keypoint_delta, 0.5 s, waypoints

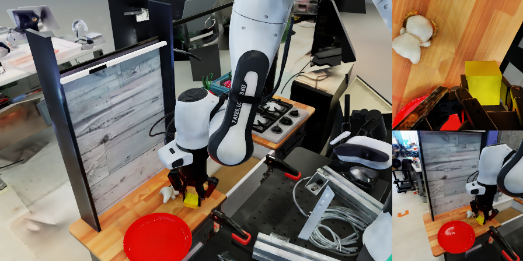R -10 691 673, -1 100 1, 96 1 -29, 41. Camera 752, 0 56 83, 100 0 0

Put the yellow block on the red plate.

R503493500540500487463498510
